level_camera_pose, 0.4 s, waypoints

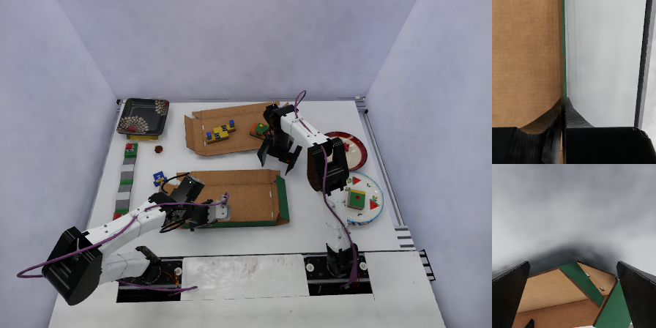R 119 911 533, 3 100 -7, 90 -5 -43, 92. L -117 907 302, 61 79 2, 3 0 -100, 2. Camera 953, 0 86 51, 100 -1 0
R530728383503600493590495457092 L471727326561579502503500400002

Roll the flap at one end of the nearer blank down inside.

R532731380507599489590489458092 L471727325561579503503501400000
